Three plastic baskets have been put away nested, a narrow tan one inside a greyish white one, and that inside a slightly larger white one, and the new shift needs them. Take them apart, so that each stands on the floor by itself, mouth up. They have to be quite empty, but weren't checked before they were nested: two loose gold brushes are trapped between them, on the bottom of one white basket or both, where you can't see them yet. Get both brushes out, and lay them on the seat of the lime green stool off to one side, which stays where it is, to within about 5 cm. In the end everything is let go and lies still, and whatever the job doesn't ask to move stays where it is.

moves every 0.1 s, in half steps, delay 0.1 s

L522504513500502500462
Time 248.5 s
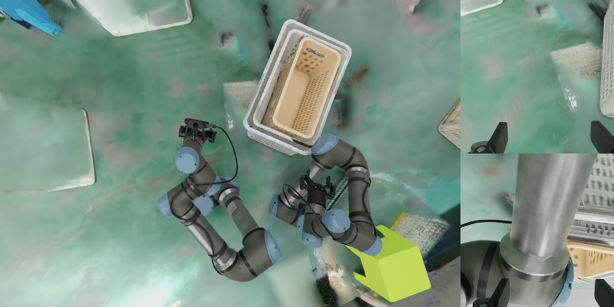C587 R616755234531557576405510531088 L484756282508587548599499484087

L545506528502502500462
L582512550502504500464
L600516562502506500481
L618520569502508500500
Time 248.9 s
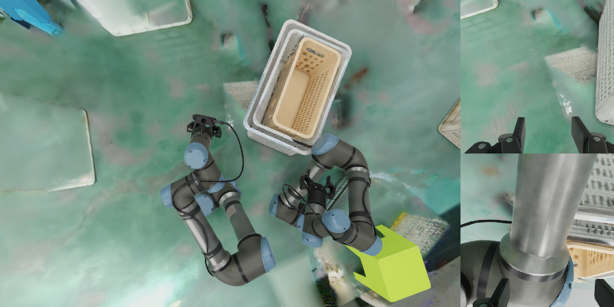C587 R616755234531557576405510531088 L494757288509587549598500482051

L618518571504506499500
L620516573504506499500
L618516573504506499500
L618516571502506500500
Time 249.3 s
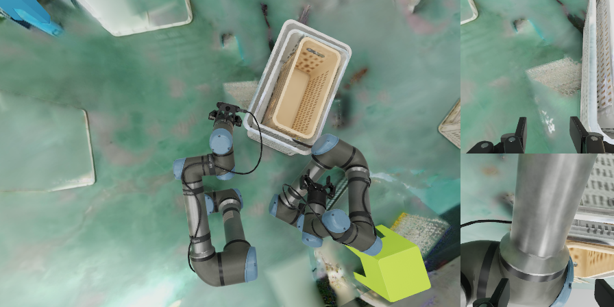C587 R616755234531557576405510531088 L516761301512586550598500478050

L618516571504506497500
L620516573504506497500
L620516573504508499500
L620516573502506500500
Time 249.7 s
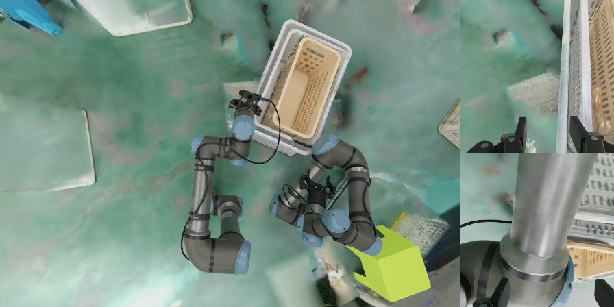C587 R616755234531557576405510531088 L538764314514585551597499474050

L620518571502506500500
L618518571504506499500
L620516573504508499500
L618516573504508499500
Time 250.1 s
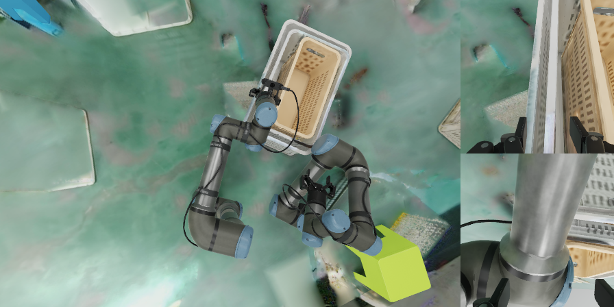C587 R616755234531557576405510531088 L562768329517583553595500469050

L620518573502506500500
L611518566502506500500
L605516563502506500500
R500500500500500500460 L578512547
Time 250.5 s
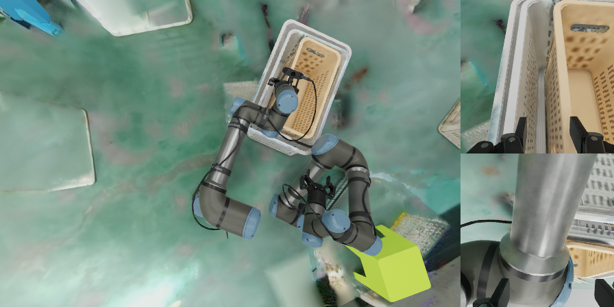C587 R616755234531557576405510531088 L581770340519583553594500466050

R500500500500500500460 L558508536
R500500500500500500460 L527504516
R500500500500500500473 L511502506
R500500500500500500489
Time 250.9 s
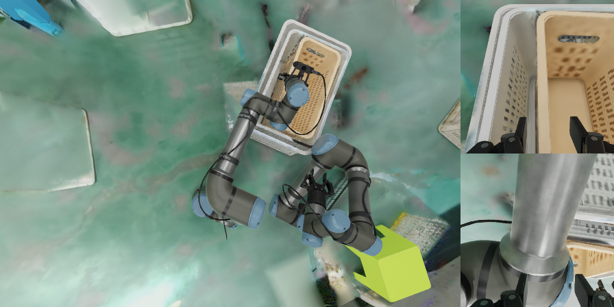C587 R616755234531557576405510531050 L590772346520582553594500465050

R500500500500500500495
hold
hold
R479488495510502511500 L500524502502500500500
R460476492522504523500 L499550504
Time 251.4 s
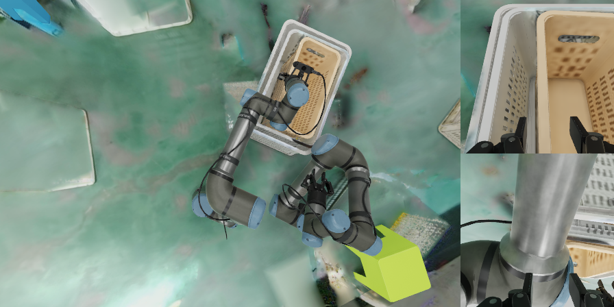C587 R616755234530556577405508531042 L590773346520582553594500465050

R445466486529504532500 L499566504
R445468486527504532500 L499568504
R465478493525516533500 L498562502
R488490504521530535500 L498562502
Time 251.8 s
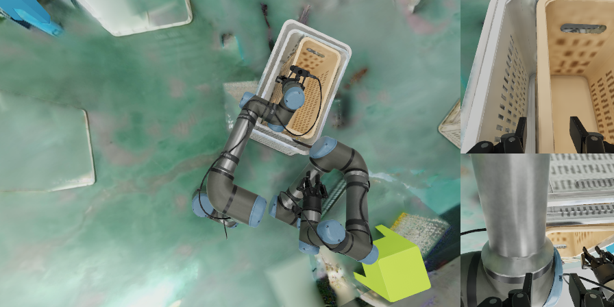C587 R606750231523548585408483534042 L590784346520582554594500465050

R504496514519536532500 L498538502500500500460
R502496516514532526500 L498520502500500500460
R500496514511524519500 L498502502500500500460
R500498510508518515500 L498502502500500500468
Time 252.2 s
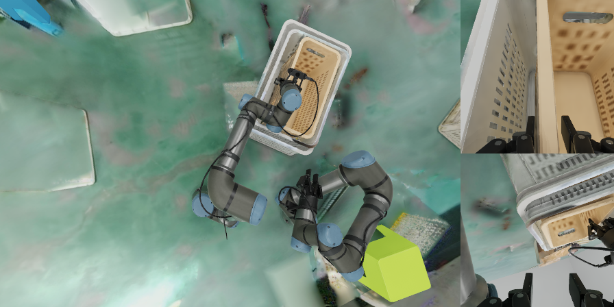C587 R607749234531544584420465549042 L590789346520582554594500465024

R499498504505510507500 L498502502500500500484
L498502502500500500491
L500500502500500498492
L500500502500500498492
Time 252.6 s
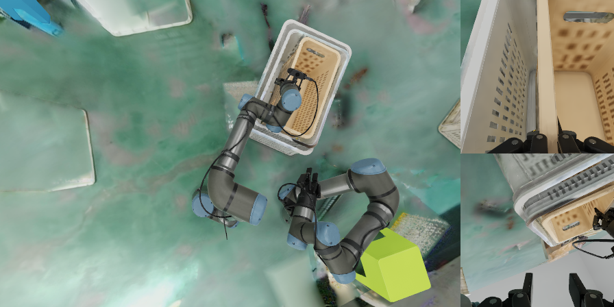C587 R607749235535543583425460552042 L590789347520582554594500465008

L500500502500500498492
hold
hold
L502474502
L502450502
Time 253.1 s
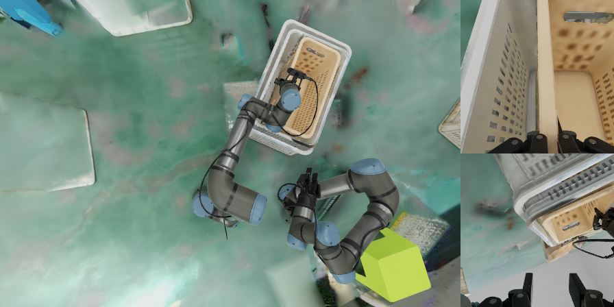C587 R607749235535543583425460552042 L589789347520582553594500465008

L503404504
L503372506502502500492
L503348506
L503346506
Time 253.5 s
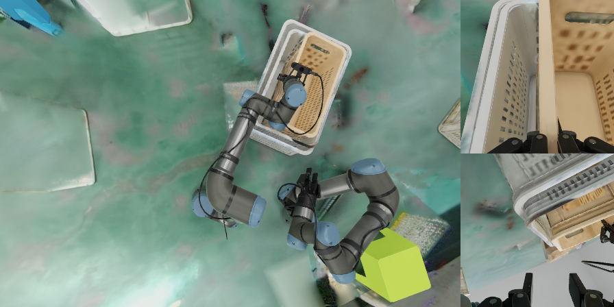C587 R607749235535543583425460552042 L590773347520583553593500464008

L501342506
L501342506
L501348506
L501348506502502500492
